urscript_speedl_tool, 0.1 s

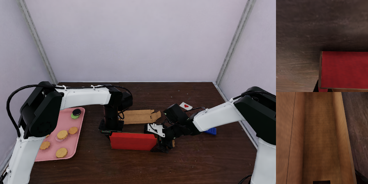R 70 651 410, -67 74 6, 6 -2 100, 78. L -118 628 412, -4 98 -22, 100 3 -5, 8. Camera 665, 0 64 77, 100 0 0

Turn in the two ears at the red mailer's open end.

speedl(in_tool([-0.039, 0.006, -0.076, -0.01, -0.46, 0.02]), a=5) # right
rq_move(43) # right
speedl(in_tool([0.000, 0.000, 0.000, 0.00, 0.00, 0.00]), a=5) # left
rq_move(255) # left
